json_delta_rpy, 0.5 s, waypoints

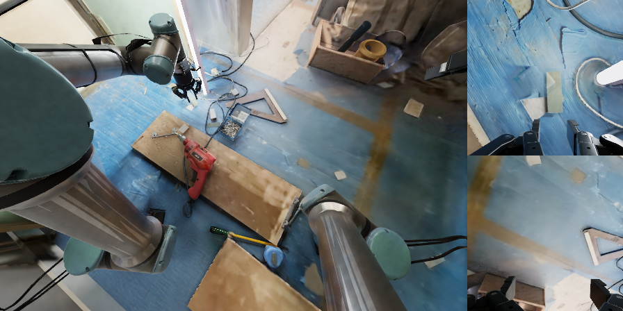R 375 -446 413, 46 3 -89, 3 100 5, 87. L 614 221 71, 1 0 -100, 47 -88 0, 36. Camera 112 1 646, 33 1 -95, 1 -100 -1

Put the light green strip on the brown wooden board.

{"left": {"position": {"x": 27.6, "y": 8.2, "z": -55.3}, "rotation": {"roll": 0.0, "pitch": 0.1, "yaw": 3.0}}}
